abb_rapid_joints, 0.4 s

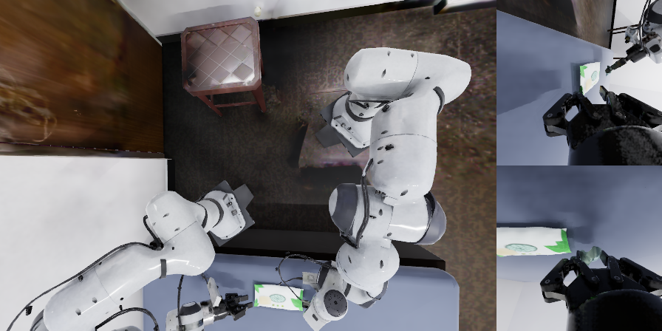R joints 132 68 7 -75 10 181 -23, -617 244 49, -49 37 -78, -60 -80 0, 53. L joints 90 47 46 -137 49 148 -62, -438 488 67, -51 -68 -53, -32 -42 85, 46. Camera 3 3 945, 7 14 -99, -57 -80 -16
T_ROB_R: MoveAbsJ [131.7,67.5,6.7,-75.0,9.9,180.5,-22.8], vmax, fine, tool0;
T_ROB_R: g_MoveTo 52.9;
T_ROB_L: MoveAbsJ [89.8,46.8,46.1,-137.0,49.1,147.5,-62.5], vmax, fine, tool0;
T_ROB_L: g_MoveTo 46.4;

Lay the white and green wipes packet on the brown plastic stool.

T_ROB_R: MoveAbsJ [131.5,68.7,7.2,-73.1,9.9,180.6,-23.0], vmax, fine, tool0;
T_ROB_R: g_MoveTo 13.4;
T_ROB_L: g_MoveTo 45.9;
